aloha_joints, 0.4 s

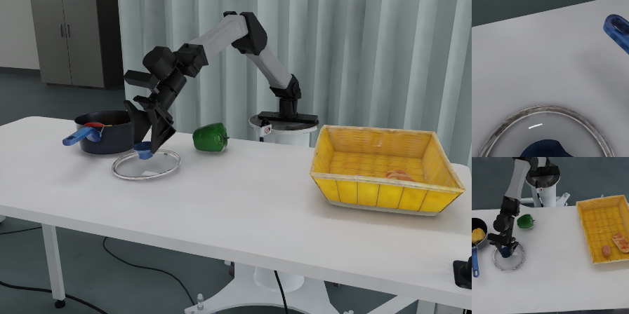R joints -23 139 118 -20 -1 -1, 574 -244 57, 69 -29 -66, -38 -93 1, 57. Camera 1599 301 441, -90 -27 -34, -29 96 0
[-0.404, 2.428, 2.056, -0.348, -0.010, -0.012, 0.77]

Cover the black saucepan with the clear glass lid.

[-0.404, 2.365, 2.071, -0.350, -0.010, -0.014, 0.22]
